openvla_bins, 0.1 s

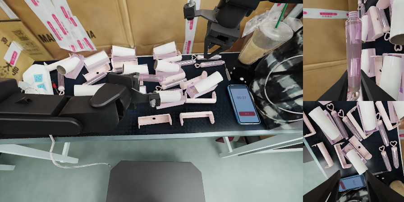R 169 -150 398, -10 44 89, 30 -84 45, 42. L -47 -72 420, 34 -58 74, 1 79 61, 20. Base. Camera 484, 0 -48 -88

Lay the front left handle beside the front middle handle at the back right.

117 128 123 127 129 130 109 141 122 129 143 131 132 0 128 128 128
